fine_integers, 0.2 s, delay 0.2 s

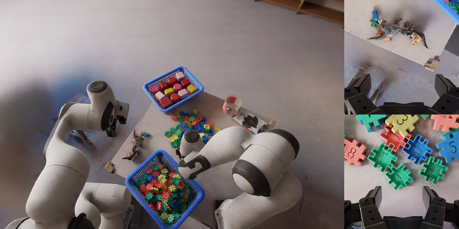R 265 -56 44, -2 1 -100, -53 -85 0, 56. L 333 306 309, 2 2 -100, -100 4 -2, 85. Camera -119 24 1217, 51 1 -86, 4 -100 1
26540,-5608,4435,-30128,8585,290,5556,33327,30593,30903,-21598,22476,-1,8490

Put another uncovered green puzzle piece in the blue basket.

27060,-5306,3072,-30159,8754,63,5570,33326,30592,30902,-21598,22477,-1,8493
